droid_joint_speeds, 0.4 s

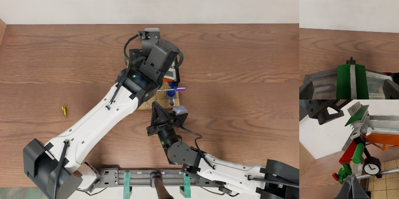R joints 70 79 18 61 46 31, 243 10 207, 93 36 0, 31 -80 -52, 0. L joints -42 95 84 -28 -34 -28, 418 30 269, 85 3 -52, 6 -100 4, 75. Camera 62 32 784, 33 -1 -94, 0 -100 0

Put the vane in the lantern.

[0.00, 0.00, 0.00, 0.00, 0.00, 0.00, 1.00, -0.07, -0.06, 0.26, -0.39, -0.02, -0.06, 0.19]
